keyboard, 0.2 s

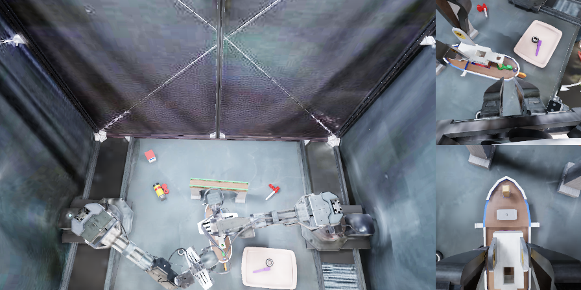R 13 1127 205, -6 97 25, 97 0 23, 40. L 0 1156 79, 61 70 38, 54 -1 -84, 21. Camera 1251, 1 90 44, 100 -1 0

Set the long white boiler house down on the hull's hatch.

R> f4 x40
